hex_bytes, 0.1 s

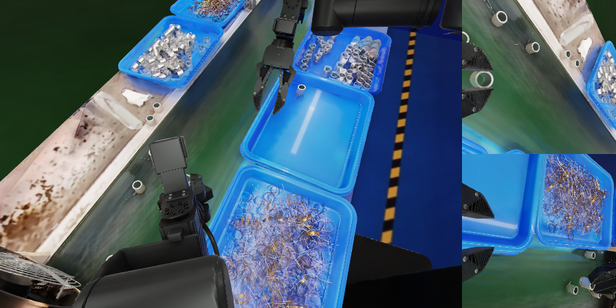R 90 500 445, -20 71 -67, -96 0 29, 39. L -98 489 228, -17 71 69, 97 -1 25, 24. Camera 596, 0 85 52, 100 0 0

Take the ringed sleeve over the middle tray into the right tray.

87285B87384A8037AEA0A80E89080979A800864E03
